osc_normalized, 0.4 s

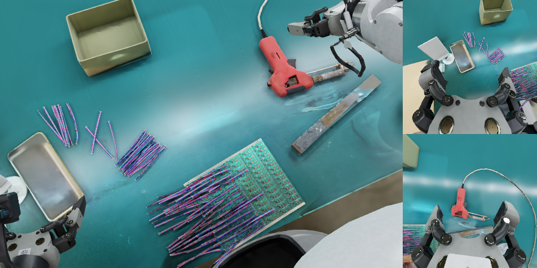R 472 -237 176, 65 5 -76, 9 -100 0, 121. L 349 348 192, 78 -21 -59, -24 -97 3, 121. Camera 175 149 850, 25 -12 -96, -44 -90 0

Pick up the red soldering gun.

[0.080, 0.115, -0.154, -0.010, 0.410, -0.090, -1.00, 0.000, 0.000, 0.000, 0.000, 0.000, 0.000, -1.00]
